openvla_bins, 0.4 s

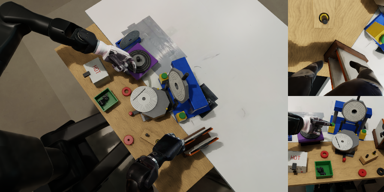R 112 191 770, 31 20 93, 41 -91 5, 43, tips -19 78 183, -19 136 191, -27 87 128, -44 92 126, -64 97 121. L -49 -92 767, 51 84 -17, 68 -28 68, 24, tips -2 104 163, -4 152 168, 13 111 115, 30 104 112, 46 110 111. Camera 917, -1 -27 -96

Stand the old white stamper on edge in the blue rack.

129 129 129 126 127 127 124 128 128 128 128 128 128 128 128 128 128 128 128 128 128 128 125 138 157 93 92 112 81 128 128 128 128 128 128 128 128 128 128 128 128 128 128 128
